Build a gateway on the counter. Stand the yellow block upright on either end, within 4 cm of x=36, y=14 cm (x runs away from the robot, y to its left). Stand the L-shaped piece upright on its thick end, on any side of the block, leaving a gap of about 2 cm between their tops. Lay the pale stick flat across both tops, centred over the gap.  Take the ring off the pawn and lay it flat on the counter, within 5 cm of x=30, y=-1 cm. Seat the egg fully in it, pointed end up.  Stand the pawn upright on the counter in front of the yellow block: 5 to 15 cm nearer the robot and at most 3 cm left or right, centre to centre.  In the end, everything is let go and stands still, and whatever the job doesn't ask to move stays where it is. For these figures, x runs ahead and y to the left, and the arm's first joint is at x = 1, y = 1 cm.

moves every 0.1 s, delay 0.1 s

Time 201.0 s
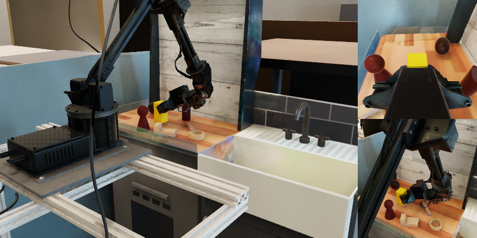C517 R488572505433544560433500425029

hold
hold
hold
R501500502502501502490
R501500505505500503490
R500503503503500503490
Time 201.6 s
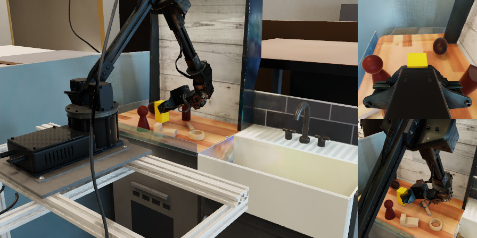C517 R488572505433541562433500426029

R500504502502500502490
R500502501501500501518
R500500500501500501518
R501499501501500500512
hold
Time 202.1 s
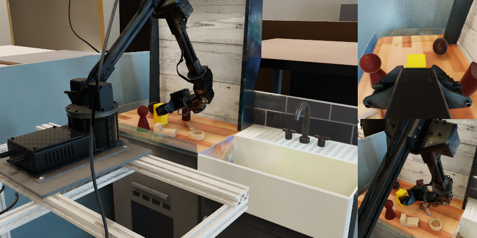C517 R488573506432539563432500427045

hold
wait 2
R503492494499499500500
R507484488
R514481479500496498500
R519479474502494496500
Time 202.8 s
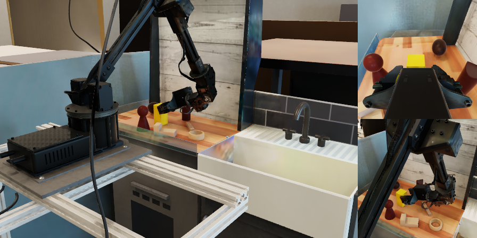C517 R492569501430538560436502423045

R517484478502496496500
R515494475501491496500
R512503471500486496500
R510504480500491498500
R508505483499491499500
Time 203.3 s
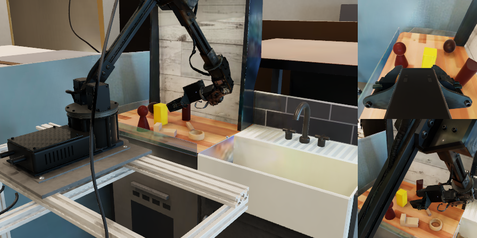C517 R497566490424541550448506415045

R504508481498488499500
R503508483498489499500
R502505490499494500500
R499505493498493500500
R496507493498491500500
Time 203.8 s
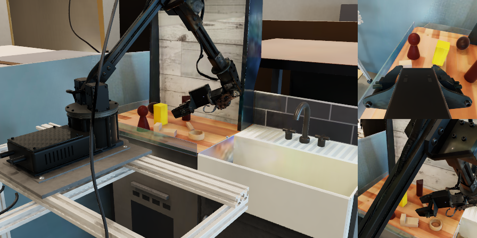C517 R499569483416542535463504407045

R495508494498491500500
R495507495498492501500
R495506497498493501500
R494507498498494500500
R493508498498494501500
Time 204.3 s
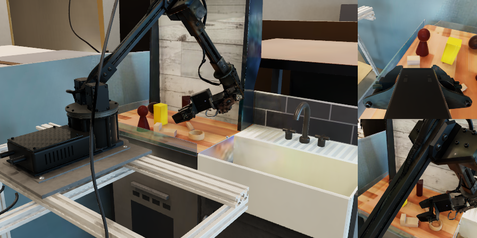C517 R498571481413542527471502404045

R495505500499495500500
R496503500
R497501500
R498501500
R498501500
R498501499
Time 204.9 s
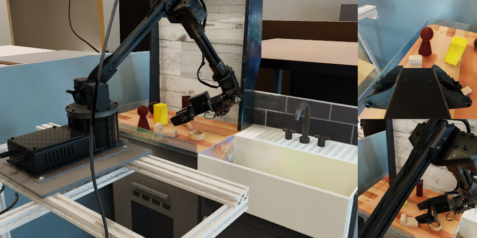C517 R497573481412541523475501403045

hold
hold
hold
R492508502500501500500
R486516503500503499500
R485517503
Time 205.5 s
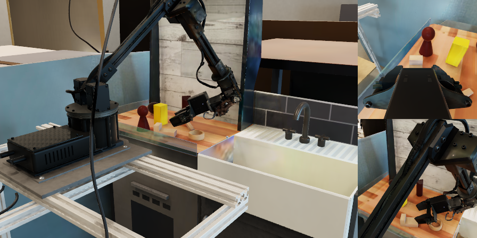C517 R495575482413544523476503403045

R485515501
R489511502
R492508501499502500500
R493507500
R495505500
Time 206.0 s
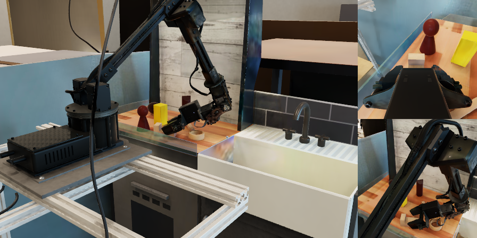C517 R490580482413543523475502403045

R497503501499501500473
R498502501499501500473
R499502500499501500485
R499502500499502500492
R499502500499502500492
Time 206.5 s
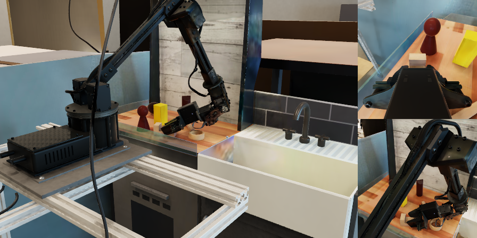C517 R490580482413543523475502403028

R499502500499501500492
R499489499
R499477498499499500490
R499470501496496494490
R501464508495494486490
R498464512494492483490
R496467514494491483490
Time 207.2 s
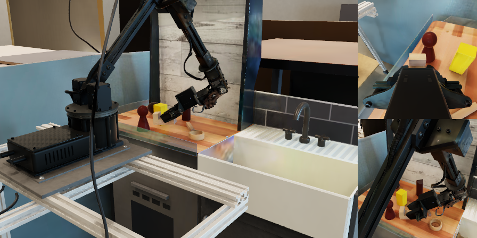C517 R489568484419557512480493402028

R496471515494492482490
R495474515493493482490
R495475516494495481490
R494477516494496481490
R493478516494497482490
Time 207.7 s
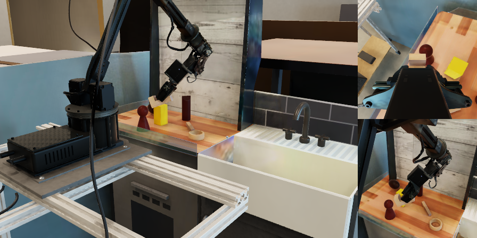C517 R487559489437578495483481403028

R493480518495498482490
R493482517496500481490
R493484517496501481490
R492485517497502482490
R492487518498503481490
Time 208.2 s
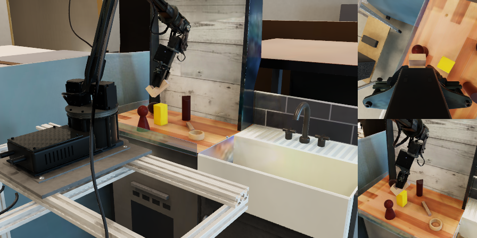C517 R484553496464592485473475407028

R492492517497504482490
R491496517497505483490
R491498517498506483490
R492500517498506483490
R492504517499506483490
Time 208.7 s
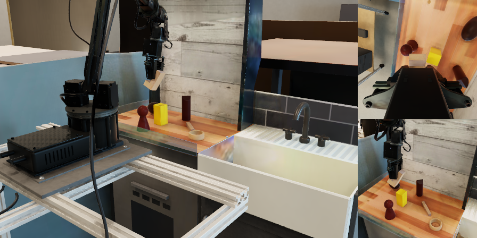C517 R482551504496598482451483415028

R491507517499506483490
R491511517499507483490
R491515517500507483490
R491524515499506484490
R492527513499505486490
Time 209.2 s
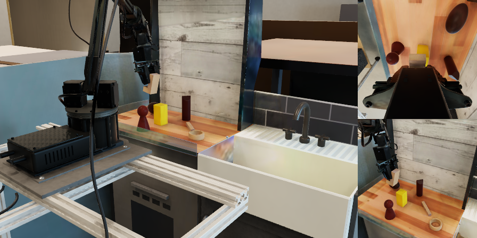C517 R479560512523595478435498424028

R494522510499502491490
R496518507498501494490
R499515505499502495490
R500514504499501496490
R500511503499500497490
